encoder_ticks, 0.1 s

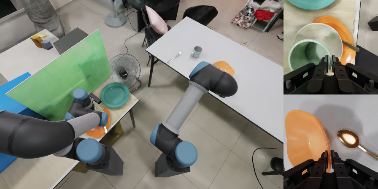R joints -216 -29 85 -183 -99 102, 717 -652 73, 39 -48 -78, -50 60 -62, 7. L joints -191 -96 154 -148 -90 28, 280 332 163, -1 0 -100, -63 -78 0, 8. Camera -143 -17 1229, 49 1 -87, 3 -100 1
-410,1716,3019,-38,918,3205,7,-125,955,3804,363,1024,2368,8

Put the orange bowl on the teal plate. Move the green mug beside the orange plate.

-412,1700,3024,-34,918,3205,0,-125,888,3781,449,1024,2368,0
